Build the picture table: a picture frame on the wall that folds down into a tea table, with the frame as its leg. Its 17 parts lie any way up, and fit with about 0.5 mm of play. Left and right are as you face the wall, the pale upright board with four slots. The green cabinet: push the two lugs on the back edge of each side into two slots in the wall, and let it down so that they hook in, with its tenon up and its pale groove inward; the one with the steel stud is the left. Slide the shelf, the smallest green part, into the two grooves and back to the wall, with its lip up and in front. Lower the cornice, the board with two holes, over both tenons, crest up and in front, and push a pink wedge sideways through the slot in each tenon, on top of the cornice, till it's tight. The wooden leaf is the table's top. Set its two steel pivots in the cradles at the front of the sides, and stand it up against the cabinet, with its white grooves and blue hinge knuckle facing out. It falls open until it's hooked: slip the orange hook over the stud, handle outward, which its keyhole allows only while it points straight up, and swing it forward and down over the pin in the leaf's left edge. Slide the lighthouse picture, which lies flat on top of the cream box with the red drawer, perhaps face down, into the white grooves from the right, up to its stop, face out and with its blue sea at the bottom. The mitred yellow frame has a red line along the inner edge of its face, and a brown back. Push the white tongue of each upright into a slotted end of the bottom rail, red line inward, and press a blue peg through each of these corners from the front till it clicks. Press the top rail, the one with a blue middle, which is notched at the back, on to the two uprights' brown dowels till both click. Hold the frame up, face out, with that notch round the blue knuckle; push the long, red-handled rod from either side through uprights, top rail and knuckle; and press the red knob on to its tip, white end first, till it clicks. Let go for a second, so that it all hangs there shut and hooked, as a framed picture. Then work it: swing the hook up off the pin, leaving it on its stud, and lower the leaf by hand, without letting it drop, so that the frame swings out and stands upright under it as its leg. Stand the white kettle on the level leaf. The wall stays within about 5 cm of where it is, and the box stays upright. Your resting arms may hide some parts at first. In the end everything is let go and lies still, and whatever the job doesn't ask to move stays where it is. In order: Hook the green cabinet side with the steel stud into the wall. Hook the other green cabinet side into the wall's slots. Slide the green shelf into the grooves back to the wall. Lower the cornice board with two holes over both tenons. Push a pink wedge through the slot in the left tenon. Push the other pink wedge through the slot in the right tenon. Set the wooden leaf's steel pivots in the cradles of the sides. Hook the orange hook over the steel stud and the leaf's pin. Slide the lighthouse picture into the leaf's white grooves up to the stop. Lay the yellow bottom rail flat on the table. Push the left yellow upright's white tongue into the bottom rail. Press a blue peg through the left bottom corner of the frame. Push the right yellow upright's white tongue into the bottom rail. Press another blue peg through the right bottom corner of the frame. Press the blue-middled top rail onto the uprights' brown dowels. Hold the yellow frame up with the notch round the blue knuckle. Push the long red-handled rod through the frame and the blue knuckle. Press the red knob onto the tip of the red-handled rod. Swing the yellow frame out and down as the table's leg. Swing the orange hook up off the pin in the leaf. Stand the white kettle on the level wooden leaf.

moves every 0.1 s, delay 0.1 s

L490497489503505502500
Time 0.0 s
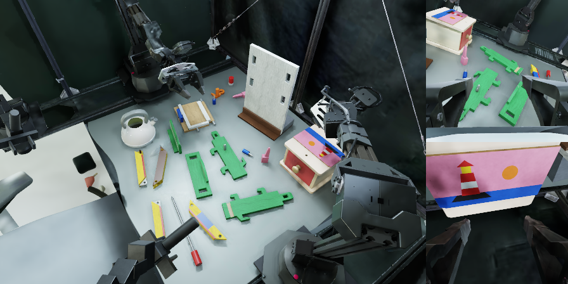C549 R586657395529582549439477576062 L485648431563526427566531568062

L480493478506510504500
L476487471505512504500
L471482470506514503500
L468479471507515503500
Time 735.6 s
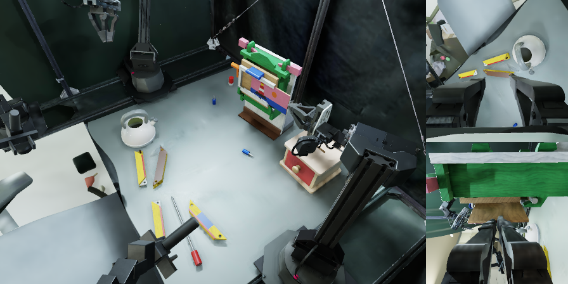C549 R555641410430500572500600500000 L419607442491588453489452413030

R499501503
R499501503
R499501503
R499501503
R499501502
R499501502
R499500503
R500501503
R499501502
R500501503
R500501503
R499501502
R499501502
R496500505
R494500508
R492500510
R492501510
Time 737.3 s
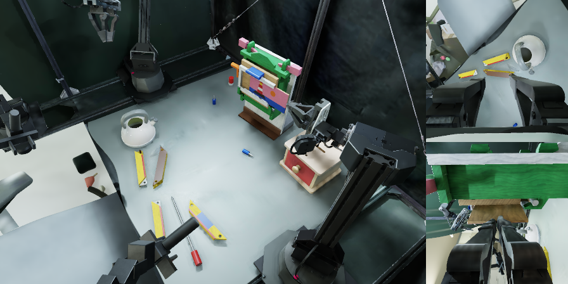C549 R553641412430500572500600499000 L419607442491588453489452413030

R495501507
R496500506
R496500507
R495501507
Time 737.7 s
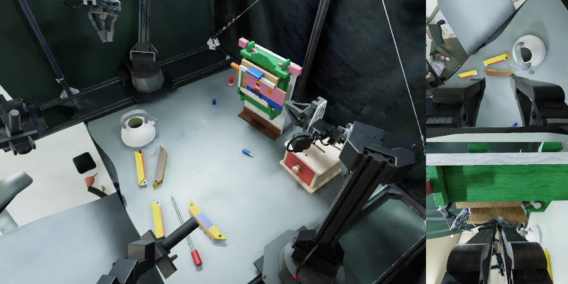C549 R552641414430500572500600499000 L419607442491588453489452413030

R494501507
R494501507
R495500507
R497500505
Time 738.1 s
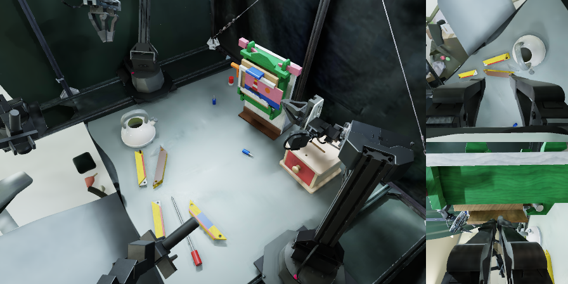C549 R550642416430500572500600499000 L419607442491588453489452413030

R499500504
R500500503
R500500502
hold
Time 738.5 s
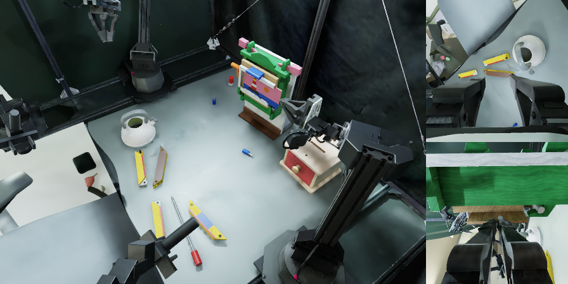C549 R549641416430500572500600499000 L419607442491588453489452413030

R500500502
R500500502
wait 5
R498500502
R496500504
R494500505
R494501506
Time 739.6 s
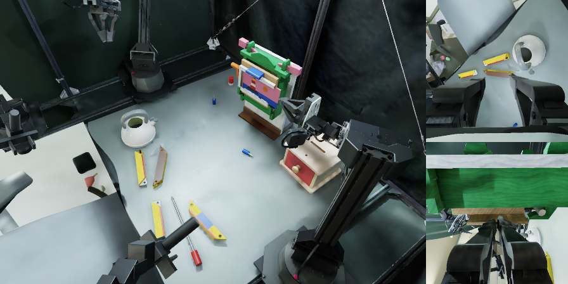C549 R548641418430500572500600500000 L419607442491588453489452413030

R494500506
R495500506
R494500504
R493500503
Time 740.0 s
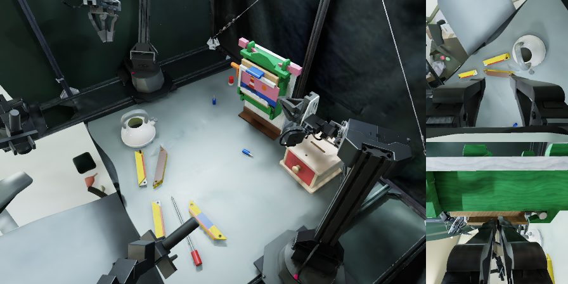C549 R548641419431500572500600500000 L419607442491588453489452413030

R493500503
R494500502
R494499502
R494500502
R494500502
R494500502
R494500502
R494500502
R494499503
R494500502
R494500502
R494500502
R494500502
R503500494
R513500485
R511496478503496494500
R506492475506493489500
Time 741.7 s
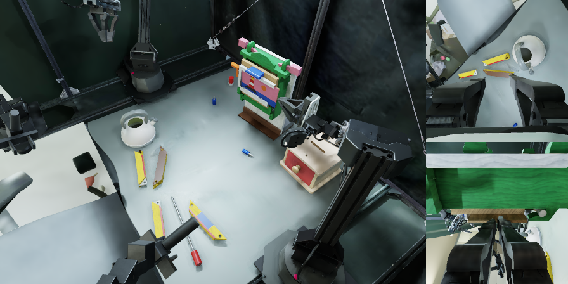C549 R550641416429501570502600501000 L419607442491588453489452413030

R494489476508490485500
R487489479508488483500
R486489481509488482500
R487488483509488481500
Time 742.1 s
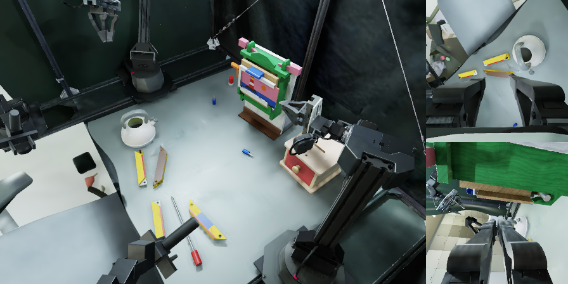C549 R547638409421509561521597512000 L419607442491588453489452413030

R488489483509488481500
R488490482510487481500
R489493482509487481500
R490493482509487481500
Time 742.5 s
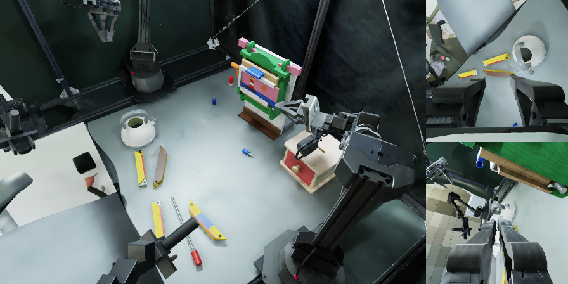C549 R543636403416522550539588527000 L419607442491588453489452413030

R493494482509488480500
R495494482509488480500
R497495482509488480500
R498495483509488480500
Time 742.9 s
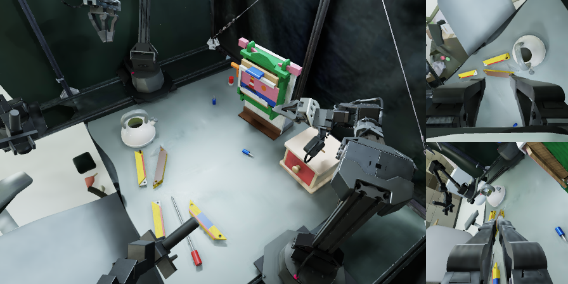C549 R541634397416536541553574542000 L419607442491588453489452413030

R501496483509489480500
R502496484509489480500
R505496483509490479500
R506496484508490479500
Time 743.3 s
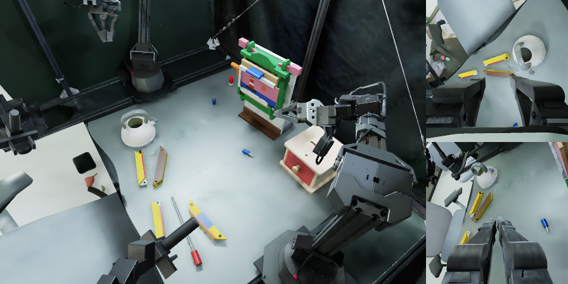C549 R541633391422552534561555557000 L419607442491588453489452413030

R508496484508490479500
R510496485508490479500
R512495485508490478500
R514494486508491478500
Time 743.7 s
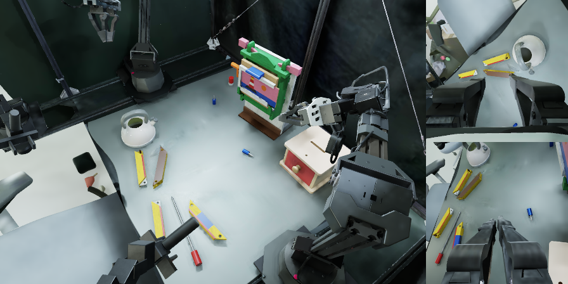C549 R544632386433567531565533569000 L419607442491588453489452413030

R516494486507491478500
R518492486507491478500
R520491486507492477500
R521491486507493477500
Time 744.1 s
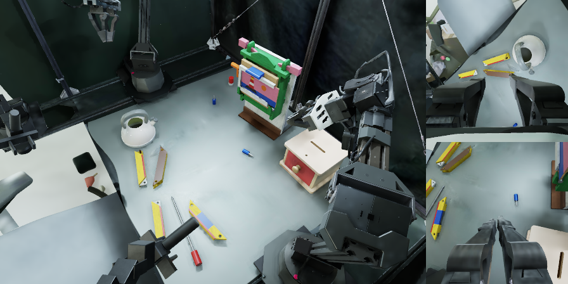C549 R549629381448580531562511577000 L419607442491588453489452413030

R523488486506493477500
R524487487506493477500
R526485486506493476500
R527484486506494476500
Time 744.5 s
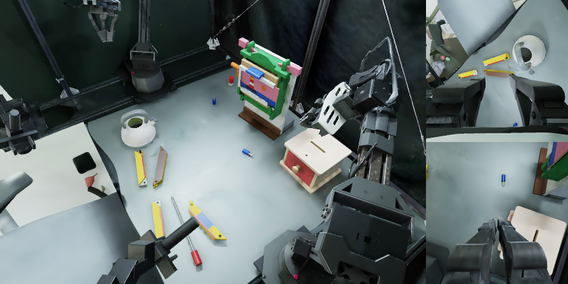C549 R556625376468589533555489583000 L419607442491588453489452413030

R528481485506495476500
R529480485505496475500
R530478483504497475500
R530476482504497475500
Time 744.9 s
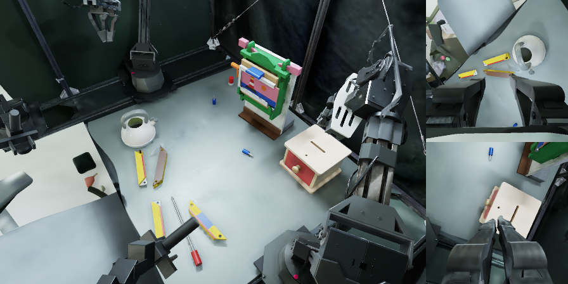C549 R564618370491592538544469584000 L419607442491588453489452413030

R532473481504498475500
R532471479504498475500
R523481487502499483500
R513490495501500491500
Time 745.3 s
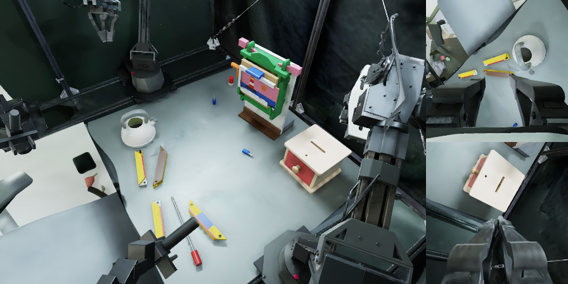C549 R573609363514589543532455583000 L419607442491588453489452413030

R507497500500501496500
R505499501
R505500501
R505500502
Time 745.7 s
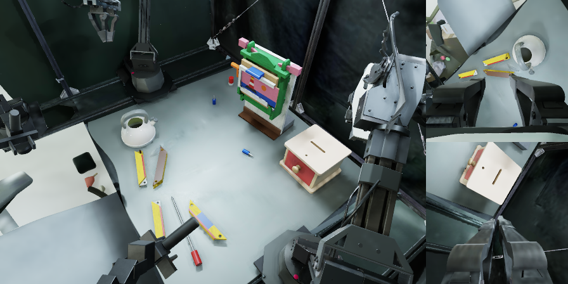C549 R574609362516589543531454583000 L419607442491588453489452413030

R505500502
R505499502
R505500502
R505500502
R505500502
R505500502
R505500502
R505500502 L502508488502494503500
R505500502 L504515475504487505500
R505500502 L504515476503487505500
R505500502 L506519474503486505505
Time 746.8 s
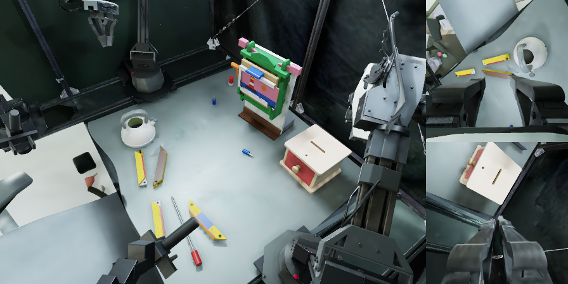C549 R574609362516589543531454583000 L419610436492589455500454411030

R505500502 L507522472504484506505
R505500502 L506519476504487505500
R505500502 L508520477503486506500
R505500502 L509522475503484507500
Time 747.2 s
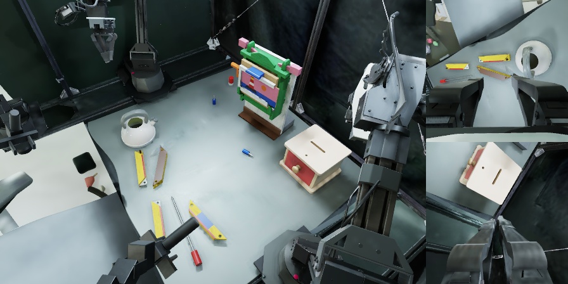C549 R574609362516589543531454583000 L421616428493590457518458411034

R505500502 L508519479503487505500
R505500502 L509521480503486505505
R505500502 L510525477503484506505
R505499502 L510520482502486505500
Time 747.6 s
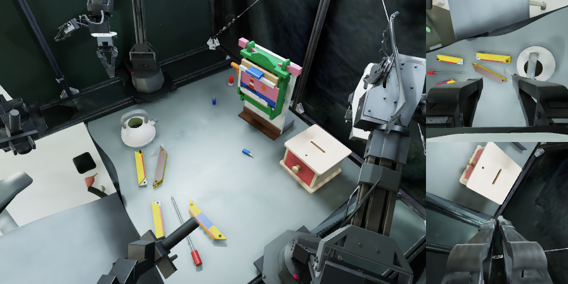C549 R574609362516589543531454583000 L424624419495591459537464414038

R504500502 L511522482502486505500
R503500502 L512525480503484506500
R503500502 L511521483502487505500
R503501502 L513523484502486505505
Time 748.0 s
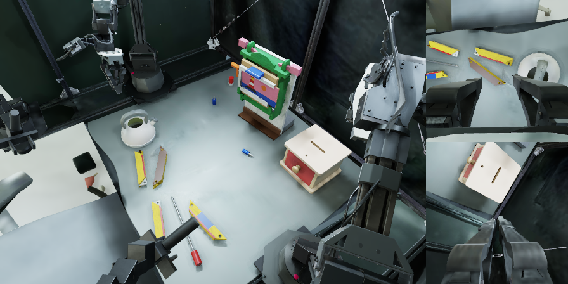C549 R574608362517589543531454583000 L428633412496592462553470421039

R502501502 L514526483502483506505
R503501502 L512522486502486505500
R503501502 L513523487502486505500
R502501502 L514526486502484505500
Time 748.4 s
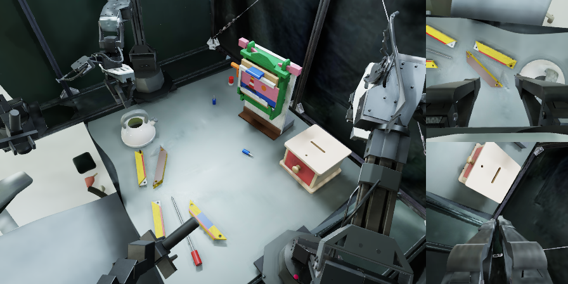C549 R574608362517589543531454583000 L431641407496593464568476430043

R502501502 L514522489502486504500
R502501501 L514523490501486504505
R502501501 L516527489501484505505
R502501501 L514522490501486504500
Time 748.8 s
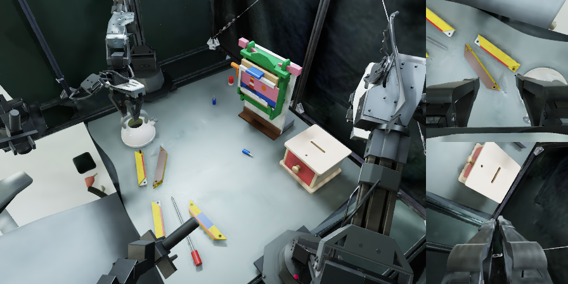C549 R574608362517589543531454583000 L436651402497594466581482444047

R502502501 L516524492502485504500
R502501502 L517527491502483505500
R502501501 L515522493501486504500
R502501502 L516523494501486504500
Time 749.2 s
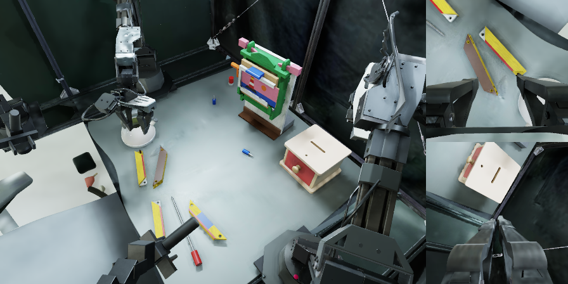C549 R574608362517589543531453583000 L441661399498595469591489459047

R502501502 L516527494501484504500
R502501501 L515523496500486503500
R502502501 L516522497500486503500
R502501501 L515522497501486504500
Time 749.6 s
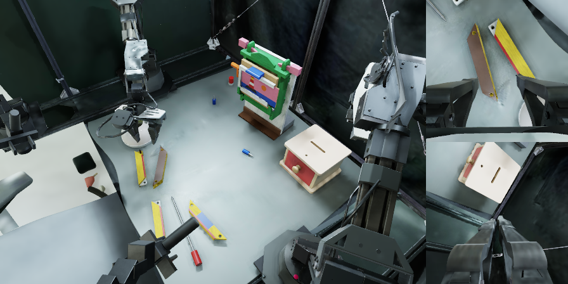C549 R574608362517589543531453583000 L445671397499596471597494475047

R502501501 L515522498501487504500
R502501501 L510513499500491502500
R502501501 L509509500499493501500
R502501501 L507508500499493501500
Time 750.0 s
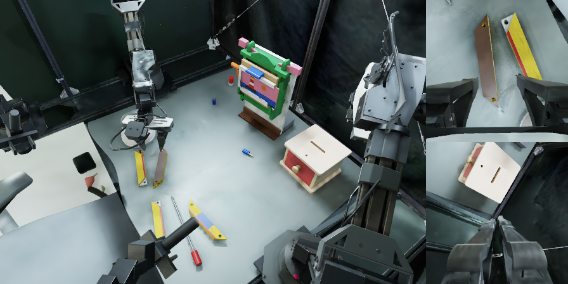C549 R574608362517589543531453583000 L449678396499596472599498487047

R502501501 L509509501500493501500
R502502501 L509506500500494501500
R502501501 L507504500499495501500
L507503500499495500500
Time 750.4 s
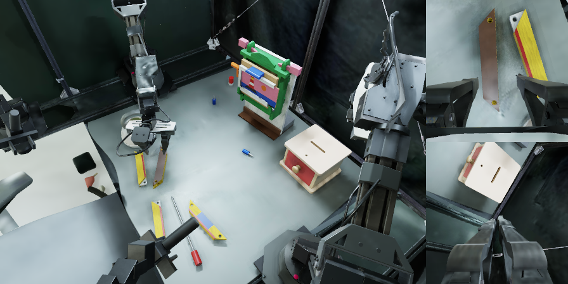C549 R574609363517589543531454583000 L451682396499596474600500494047

L507503500499495500500
L506503501499496501500
L506501501499496500500
L505499501
